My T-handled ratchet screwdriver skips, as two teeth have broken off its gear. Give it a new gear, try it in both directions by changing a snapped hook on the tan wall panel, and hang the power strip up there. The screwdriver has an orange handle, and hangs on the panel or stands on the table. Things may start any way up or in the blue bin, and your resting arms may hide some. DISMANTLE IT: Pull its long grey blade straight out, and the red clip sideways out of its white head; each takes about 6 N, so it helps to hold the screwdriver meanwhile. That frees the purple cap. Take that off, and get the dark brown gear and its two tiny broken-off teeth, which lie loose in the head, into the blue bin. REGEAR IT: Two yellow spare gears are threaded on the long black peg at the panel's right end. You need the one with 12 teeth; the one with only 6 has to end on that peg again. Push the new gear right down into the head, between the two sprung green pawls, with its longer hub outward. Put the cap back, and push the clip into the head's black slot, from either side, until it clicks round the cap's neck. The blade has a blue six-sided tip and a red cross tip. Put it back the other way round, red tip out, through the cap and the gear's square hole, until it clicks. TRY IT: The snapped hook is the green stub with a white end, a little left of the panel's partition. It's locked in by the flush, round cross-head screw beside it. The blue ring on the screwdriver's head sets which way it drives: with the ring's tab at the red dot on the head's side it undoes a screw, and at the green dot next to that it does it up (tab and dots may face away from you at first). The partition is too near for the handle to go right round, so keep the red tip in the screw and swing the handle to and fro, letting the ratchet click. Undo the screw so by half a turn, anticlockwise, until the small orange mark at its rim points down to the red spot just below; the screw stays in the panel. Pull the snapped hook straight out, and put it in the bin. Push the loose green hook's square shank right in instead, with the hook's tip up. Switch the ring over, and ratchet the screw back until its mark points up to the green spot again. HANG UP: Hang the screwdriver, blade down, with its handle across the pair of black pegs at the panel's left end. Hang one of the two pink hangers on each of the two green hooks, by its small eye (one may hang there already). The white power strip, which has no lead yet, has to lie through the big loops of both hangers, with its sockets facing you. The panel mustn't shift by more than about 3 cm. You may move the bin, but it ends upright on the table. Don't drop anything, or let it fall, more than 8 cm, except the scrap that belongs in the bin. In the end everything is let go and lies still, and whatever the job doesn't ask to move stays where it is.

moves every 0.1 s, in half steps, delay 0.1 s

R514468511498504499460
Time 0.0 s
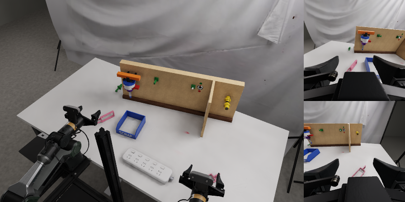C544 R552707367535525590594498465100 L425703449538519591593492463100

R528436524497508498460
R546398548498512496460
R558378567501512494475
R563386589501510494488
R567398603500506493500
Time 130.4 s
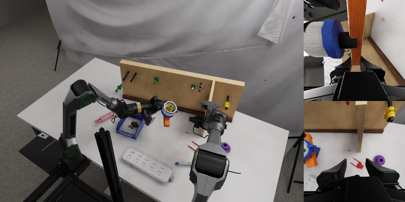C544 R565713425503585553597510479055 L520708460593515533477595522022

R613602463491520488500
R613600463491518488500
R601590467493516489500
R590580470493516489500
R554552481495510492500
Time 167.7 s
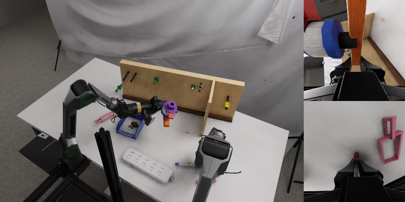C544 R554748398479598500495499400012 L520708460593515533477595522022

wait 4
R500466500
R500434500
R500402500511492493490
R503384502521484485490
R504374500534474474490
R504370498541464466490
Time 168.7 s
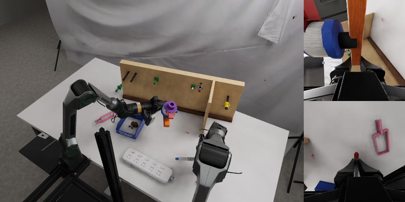C544 R553734399483598508499508400012 L520708460593515533477595522022

R503380507547460461490
R505392519547460456490
R506402541550460455490
R507406558551460454490
R502402567554460453490
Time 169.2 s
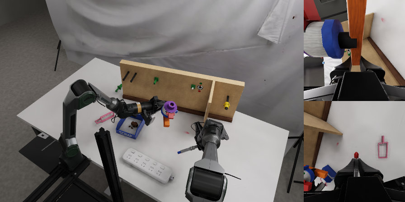C544 R552710403503592540535537414012 L520708460593515533477595522022

R496396570554462453490
R486386566557462452490
R480378565557462452490
R472368555558462453490
R464362548560464454490
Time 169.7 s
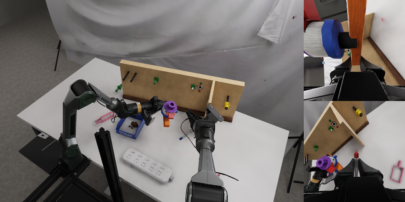C544 R549690416512569572568548444012 L520708460593515533477595522022

R456354539562464455490
R449350530562466455490
R445366537562466455490
R443380545564468455490
R447402554566472456490
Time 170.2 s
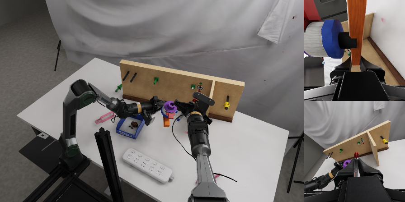C544 R538666425505532595590540482012 L520708460593515533477595522022

R449420558565474457490
R459458550551484465490
R468484537538492476490
R482500522524498487490
R492506514515500495490
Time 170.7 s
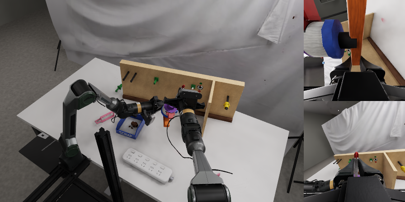C544 R530661434496503600598521504012 L520708460593515533477595522022

R496498507509500496490
R498490503507500500490
R499486502505500499490
R499486502
R499486502
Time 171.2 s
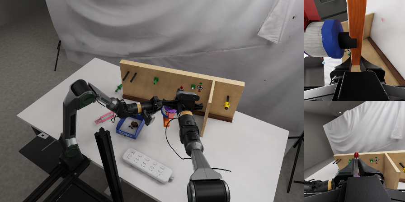C544 R530662435496501600598520504012 L520708460593515533477595522022

R501486503
R502488501
R502488501
R499490502
R499492502
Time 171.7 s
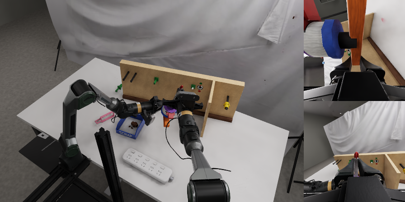C544 R529661435496500600598520504012 L520708460593515533477595522022

R500494500
hold
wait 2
R499506502
R498512503
R497520505
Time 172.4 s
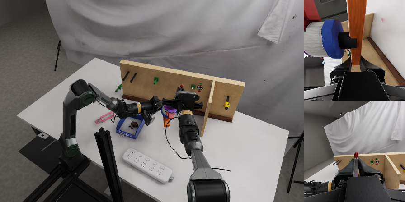C544 R529661435496498600598520505012 L520708460593515533477595522022

R495528504
R496532502
R496536502
R496534502
R496532502495500501490
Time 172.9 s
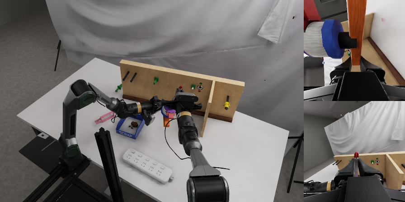C544 R529664436495498600598520505012 L520708460593515533477595522022

R497528501
R496532502
R496536502
R495536501494500499490
R497530501494500499490
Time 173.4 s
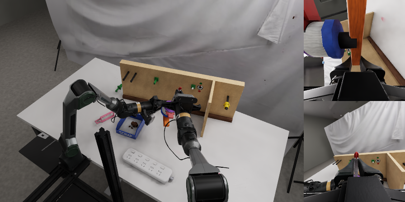C544 R528667437495498600598521505012 L519708460593515533477595522022

R498520499
R499514497
R499514497
R499514497
R501512498
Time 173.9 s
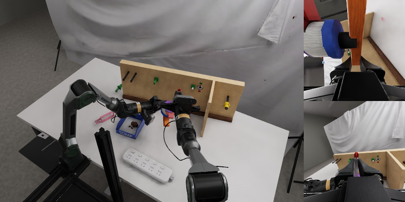C544 R528668437496499600598520505012 L519708460593515533477595522022

R501508498
R500506500
hold
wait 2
R499510502
R498516503
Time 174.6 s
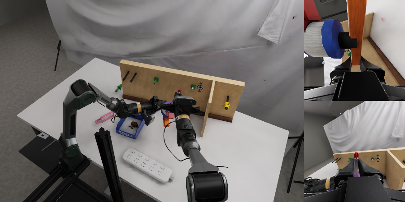C544 R528669437496500600598520504012 L519708460593515533477595522022

R495522504
R494524506
R497522505
R497520505
R498514503
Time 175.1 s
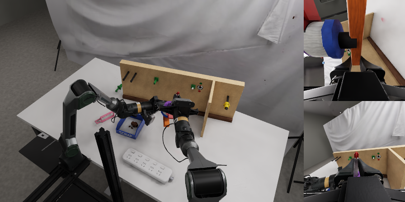C544 R527674438495500600598520505012 L520708460593515533477595522022

R498514503
R498516503
R498514503
R499510502
R500504500
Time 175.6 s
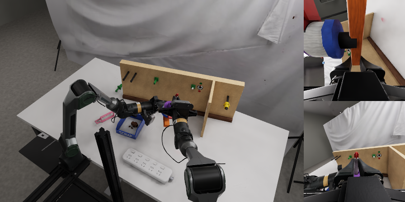C544 R526676438495500600598520505012 L520708460593515533477595522022

hold
hold
R498512503
R495524504
R494530506
R494528506
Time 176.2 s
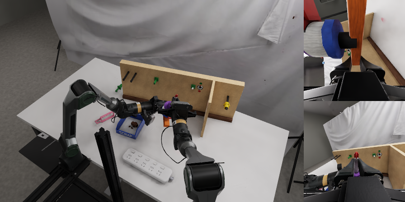C544 R525679439495499600598520505012 L520708460593515533477595522022

R495524504
R496522502497500501490 L503494499499500497490
R496526502494498499490 L503488499500500496490
R496528502491498499490 L504486498
R497534501489498498490 L505482496500500493490
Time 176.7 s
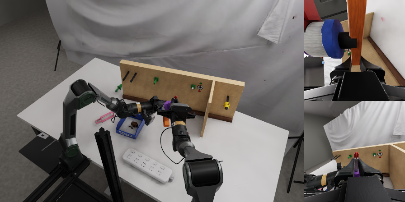C544 R525680439496497600598521505012 L519709460593515533477595522022

R495540501485498498490 L507476497501500491490
R493540500485498498490 L507474497501502491490
R493540500485498498490 L508474495501502491490
R495540501485498498490 L507474497499500490490
R495540501486498496490 L507476497499502490490
R495540501486498496490 L508474495501502491490
R495540501485498498490 L507474497499500490490
R496538500486498496490 L507476497501502491490
R496534500488498497490 L505478496501502491490
R498522499494500499490 L503480499502500492490
R498518499 L503480502501500494490
R500516500 L502482501501500494490
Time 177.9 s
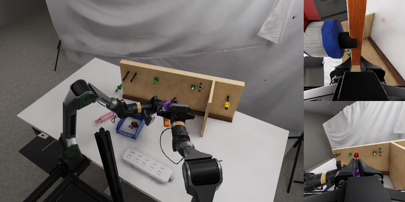C544 R525682440495500600598520505012 L520708460593515533478595521022

R500516500 L502482501501500494490
R500514500 L502484501501500494490
R500514500 L502484501
R500514500 L502484501
R500514500 L503486499
R501514498 L503488499
R500514500495500501490 L502488501
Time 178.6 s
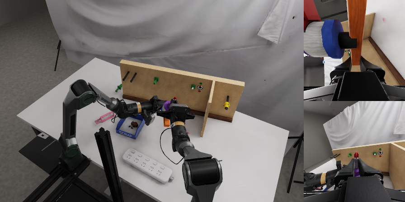C544 R524682440495499600598520505012 L520708460593514533478595522022

R500516500493500500490 L503490499
R501516498493500500490 L503492499
R501516498493500500490 L503492499
R500516500493500500490 L503492499
R501516498493500500490 L503492499
R501516498493500500490 L502494501
R500518500492500502490 L501494498
R500518500492500502490 L501494498
R500518500492500502490
R500518500492500502490
R501514498495500501490 L500502500
R503508499 L500506500499500502490
R503506499496500502490 L497510501500500504490
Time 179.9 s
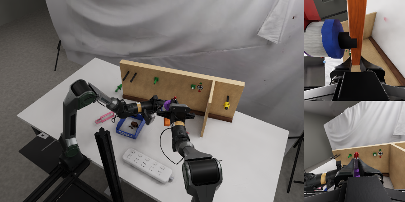C544 R524681440495498600598519505012 L520707460594513533479595522022

R503504499 L497516501499500506490
R503504499498500503490 L497516501499500506490
R501502498 L497518501500500507490
R501502498498500503523 L497518501500500507490
R501504498498500503523 L497518501500500507490
R503496499500500504516 L495524501499500509490
R500486500 L494542499498500515490
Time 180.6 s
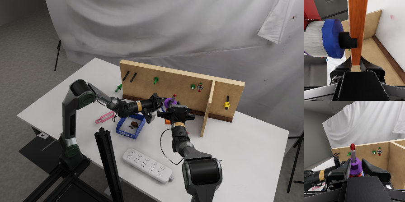C544 R525683439496501600598519504034 L521703460594508533484596523022

R500486500 L494544499500500516490
R500486500 L494542499498500515490
R500486500 L494540499498500515490
R500484500 L494540499498498515490
R500480500505500499500 L493538500499498513490
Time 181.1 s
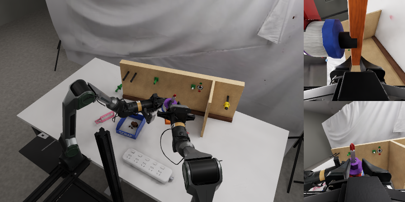C544 R525685439496503600598521504034 L520705460594510533482596522022

R500476500507500500500 L494532499500500512490
R500472500510500499500 L496528500501500510490
R500470500510500499500 L496528500499500509490
R500470500510500499500 L496526500499500509490
R500470500510500499500 L496526500499500509490
R500470500510500499500 L496526500499500509490
R500472500510500499500 L496526500499500509490
R500472500510500499500 L496526500499500509490
R502474501509500501500 L496524500499500509490
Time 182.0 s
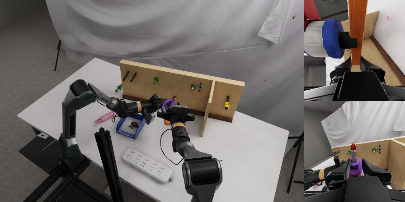C544 R525685439495504600598520504034 L520705460594511533481595522022

R502474501509500501500 L496522502500498507490
R503476499508502502500 L496520502500498507490
R502476501508502502500 L498514503
R503480502508502502500 L498506503
R503486502
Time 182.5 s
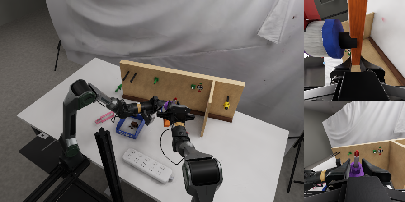C544 R524683439495501600598520505034 L520708460593515533477594523022

R504494500
hold
hold
hold
hold
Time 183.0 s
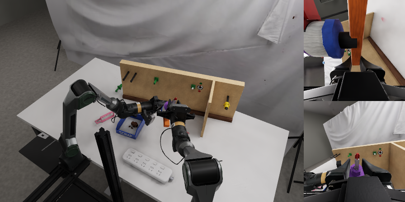C544 R525682439495500600598520505034 L520708460593515533477595523022

R501502475 L492486505485502493490
R502504450 L487472511469504489490
R511506432496502495500 L485460510451506485490
R516508426491504488500 L487452506440508480490
R534506427485510470512 L496452495433508479490
R547510433477514456512 L503458488432508480490
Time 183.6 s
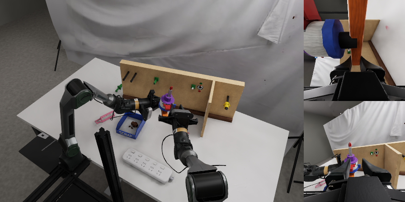C544 R527679427498499600599515503040 L517703461595516526486599490022

R552514440473516451506 L512466479430508484490
R552516448472516453500 L520470475430508484490
R534520467479510469500 L525476470431506487490
R517524483485504482500 L529478466430506488490
R506524494490502494500 L537482457429508490490
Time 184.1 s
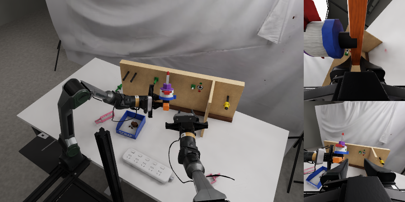C544 R536677418508509599599489493046 L520699457597516516496582443022

R502522497492500498500 L542484453431508491490
R500520496492500498500 L548492447431508494490
R499520497494498499500 L552500445430508496490
R499516497494498499500 L566514432432508497490
R499510497 L580522422434508498490
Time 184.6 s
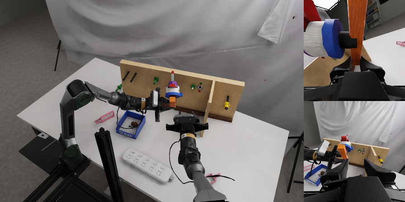C544 R536679418508511599599488493046 L529697448599516505497548412022

R500504500 L578526421444506499490
L569524427453504500490
L542512457472500500490
L522500483489500498490
L510492499
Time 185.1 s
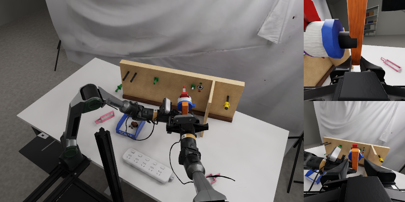C544 R536680418507513599599488494046 L541704433598517496494512401022

L507488504
L505490503
L504490505
L502494504
L501496503
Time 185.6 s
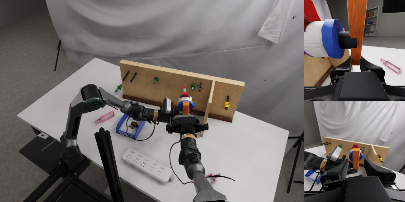C544 R536680418507513599599488494046 L542703433599516496494513401022

hold
hold
hold
hold
hold
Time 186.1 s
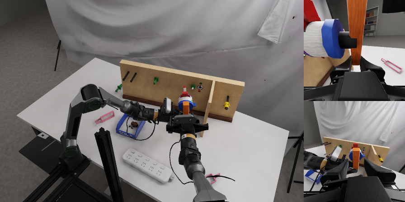C544 R536680418507513599599488494046 L542703434599516497494514401022

hold
R500500519
R503502537
R504504551
R506504557
R506500560504502500500
R508500561
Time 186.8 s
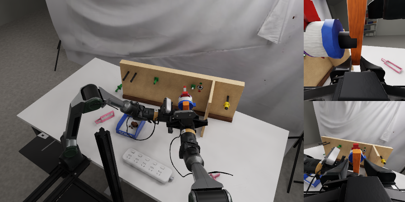C544 R537681426507514599599488494046 L542703434599516497494514401022

R506498541
R503496523
R501496510
R503496507
R503498507
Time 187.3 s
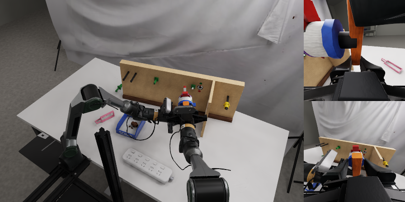C544 R537681431508513599599488494046 L542703434599516497494514401022

R501498505
R501498505
hold
hold
hold
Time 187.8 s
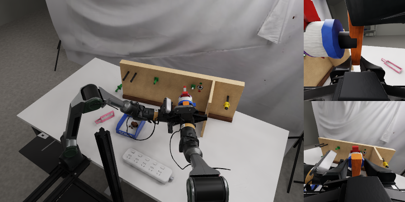C544 R538681432508512599599488493046 L542703434599516497494514401022

hold
R500500500500500500460
R500500500500500500460
R500500500500500500471
R500500500500500500475
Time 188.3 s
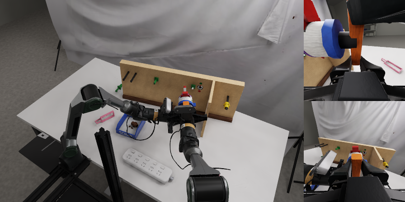C544 R538681432508512599599488493026 L542703434599516497494514401022

R500500500500500500475
R500500500500500500475
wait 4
L500500500500500500516
L501500498500500500516
L501500498500500500512
R499494497 L499508502
R499494497 L499506502
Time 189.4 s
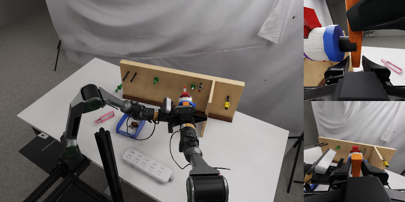C544 R538682432508513599599488493026 L542702434599515496494515401036

R499494497 L499506502
R499496497 L470504503
R499496497 L440502503497498505500
R499494497 L418496504
R498494499 L412492503500498504500
R496492507503498483490 L418462504505494510500
R493492515503494464490 L423432508510488515500
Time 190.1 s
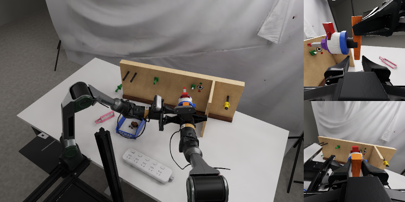C544 R538683432508514599599487494026 L528697435599515498496516401036

R492494525503492444490 L428406534514472515500
R487496534505490433490 L429402560517458517500
R485494537508490425490 L441410598518444520500
R482494538509490424490 L455414622519436523500
R480494537509490424490 L470442608510436538500
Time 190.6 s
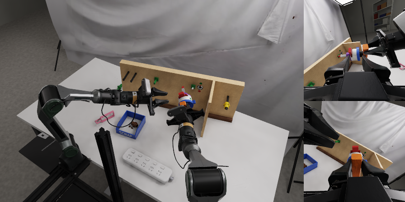C544 R536685436506512599585447501026 L516672447594520527520532407036

R485490526508492449490 L479478569498460534500
R485490526508492449490 L483496548487470546500
R481492528509492442490 L510534534479482546464
R478496533510490429490 L533564527475488546464
R476500532510490425490 L531570514482494534479
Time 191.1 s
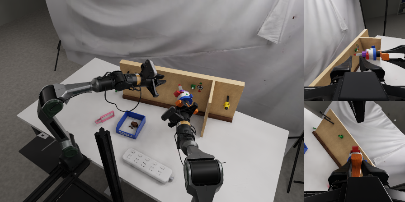C544 R533687441502509600555417506026 L516666460578542547533536413002

R476500532510490425490 L516558505489498522500
R473500533512490426490 L504534498494500510500
R473500533515490425490 L502520497496500507500
R472500532515490425490 L502520497496500507500
R473502530515490425490 L502520497497500505500
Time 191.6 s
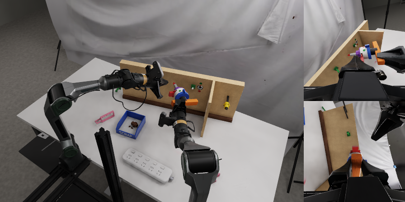C544 R529691447497506600506400506026 L518671461574549546532535412000

R473500526515490432490 L502518497497500505500
R475500522514492438490 L501514498
R483494517512494461490 L500512500
R488488512510496480490 L500506500
R493484508509498493490
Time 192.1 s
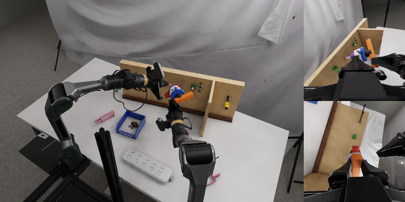C544 R525694450492504600470405502026 L518673461573551545531535411000

R497482505508500498490
R497484505507500500490
R497484505507500500490
R498488503
R501492503
